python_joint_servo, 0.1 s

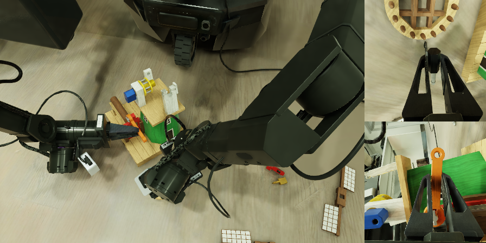R joints 18 124 -89 11 64 -21, 204 -40 97, -31 95 -9, -8 -12 -99, 12. L joints -36 113 -79 -5 20 25, 254 83 54, -18 -19 -97, -63 -73 26, 13. Camera 516 163 642, -56 -14 -82, -25 97 0
right.servo_j([0.314, 2.171, -1.558, 0.187, 1.123, -0.361])
right.gripper.move(0.012)
left.servo_j([-0.622, 1.978, -1.385, -0.086, 0.354, 0.430])
left.gripper.move(0.013)

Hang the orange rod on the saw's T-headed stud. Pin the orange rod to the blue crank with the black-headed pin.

right.servo_j([0.316, 2.171, -1.551, 0.178, 1.122, -0.357])
right.gripper.move(0.025)
left.gripper.move(0.000)
